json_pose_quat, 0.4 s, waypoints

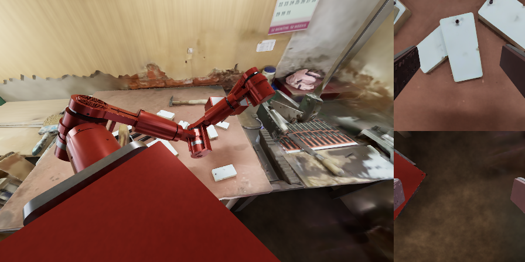R 369 -404 144, 22 4 -97, 61 -79 10, 94. L 501 322 115, 8 40 -91, 84 -52 -15, 73. Base. Head 46 47. Camera 95 42 559, 48 48 -74, 71 -70 1
{"right": {"position": [0.369, -0.404, 0.144], "rotation": [0.016, 0.938, 0.327, 0.112], "gripper": 0.094}, "left": {"position": [0.501, 0.322, 0.115], "rotation": [0.160, -0.860, -0.466, -0.132], "gripper": 0.073}, "base": [0.000, 0.000, 0.000], "head": [0.798, 0.820]}

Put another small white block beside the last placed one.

{"left": {"position": [0.511, 0.347, 0.117], "rotation": [0.179, -0.804, -0.554, -0.117], "gripper": 0.074}}
